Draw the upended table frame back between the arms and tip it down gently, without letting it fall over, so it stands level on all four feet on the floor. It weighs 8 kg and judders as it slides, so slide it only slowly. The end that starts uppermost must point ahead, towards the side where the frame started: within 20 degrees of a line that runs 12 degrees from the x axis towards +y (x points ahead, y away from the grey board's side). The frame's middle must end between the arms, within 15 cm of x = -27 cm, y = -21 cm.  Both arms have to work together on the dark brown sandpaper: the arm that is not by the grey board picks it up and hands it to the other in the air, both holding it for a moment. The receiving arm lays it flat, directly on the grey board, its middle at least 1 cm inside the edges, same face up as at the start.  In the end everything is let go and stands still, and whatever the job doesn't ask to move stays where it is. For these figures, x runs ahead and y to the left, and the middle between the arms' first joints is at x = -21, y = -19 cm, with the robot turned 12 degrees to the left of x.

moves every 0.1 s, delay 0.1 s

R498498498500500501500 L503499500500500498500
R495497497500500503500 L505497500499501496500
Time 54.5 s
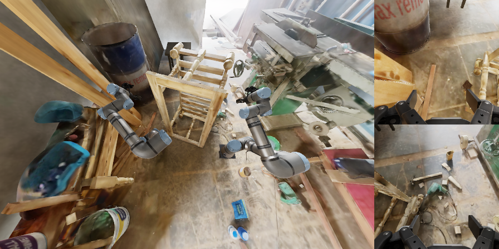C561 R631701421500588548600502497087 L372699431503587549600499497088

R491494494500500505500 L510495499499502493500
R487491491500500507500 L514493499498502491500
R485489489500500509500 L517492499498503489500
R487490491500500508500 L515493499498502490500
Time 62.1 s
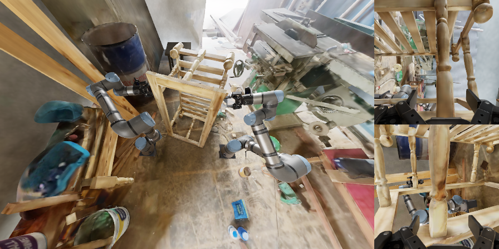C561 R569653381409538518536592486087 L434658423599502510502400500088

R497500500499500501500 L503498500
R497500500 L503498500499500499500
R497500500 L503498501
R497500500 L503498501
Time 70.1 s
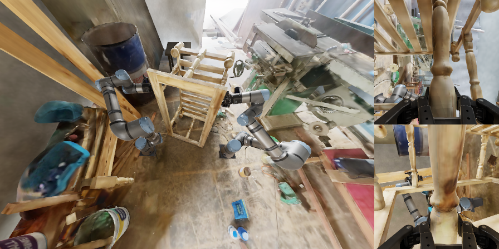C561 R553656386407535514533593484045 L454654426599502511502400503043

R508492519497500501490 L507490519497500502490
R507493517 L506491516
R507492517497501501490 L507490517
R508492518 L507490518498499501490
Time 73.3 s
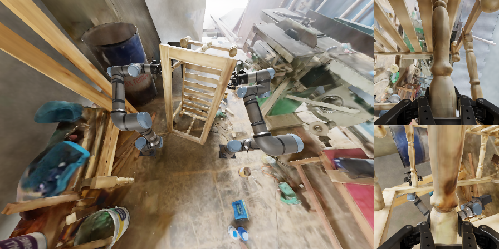C561 R567643421405531508527591467044 L468641462599511509509403521043

R509496521497501501490 L509493521497500501490
R509496522497501502490 L509493521497500501490
R510496522497501502490 L509493522497500502490
R509496519 L508494518
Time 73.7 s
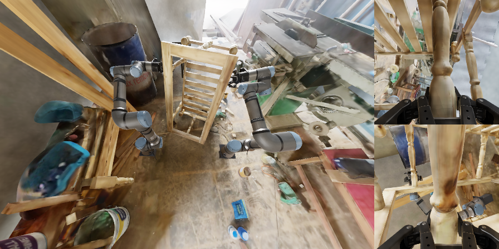C561 R570642427405530507526590465044 L471640467599513509510403523043

R509496520 L508494518
R509496520498500501490 L508494518498500501490
R509496522497500501490 L508494520
R509496521 L508494520498500501490
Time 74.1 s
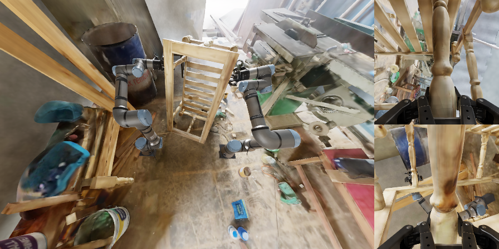C561 R571641431404529507524590463045 L473639472599514509511404526043

R510497522 L509494520498500501490
R510497522497500501490 L509494521497500501490
R510497523497500501490 L509494521
R510497522497500501490 L509494521497500501490
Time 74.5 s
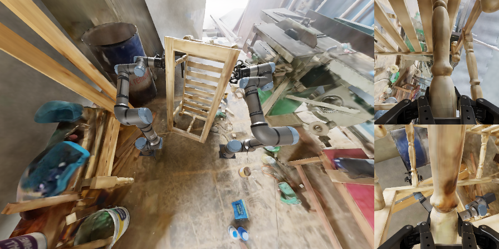C561 R574640436404528506524589461044 L475638477598515508512405528043

R510497522497500501490 L509494521
R510497522497500501490 L509494521497500501490
R510497523497501501490 L509494522
R510497522497501501490 L509495521498500502490
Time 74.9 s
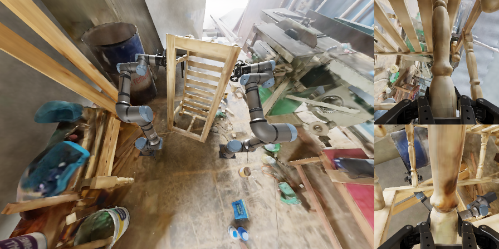C561 R575639441404527505523588459044 L476637481598516508513405530043

R510498522497501501490 L509495521498500502490
R510498523497500501490 L509495521498500502490
R510498523497500501490 L509495521498500501490
R510498522497500501490 L509495520498500501490
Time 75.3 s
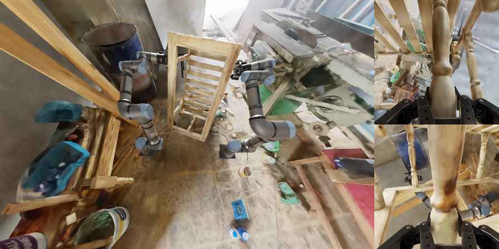C561 R578639446404526505522587456044 L479636487598518508514406532043

R510498522497500501490 L509495521498500501490
R510498523497500501490 L510495521497500501490
R510498523497500501490 L509495521
R510498522497500501490 L509495520497500501490
